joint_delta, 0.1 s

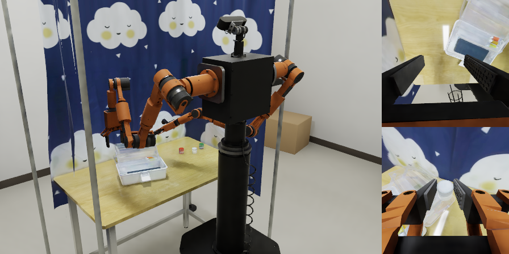R joints 115 -115 -100 -69 -9 40 -10, 595 74 187, 78 35 -51, 41 -91 0, 32. L joints -120 -88 103 -111 -12 137 -19, 464 403 242, 3 -1 -100, 1 -100 1, 73. Camera -1038 1140 935, 72 -60 -34, -64 -77 0

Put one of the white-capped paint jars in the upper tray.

R579499492612582471445490
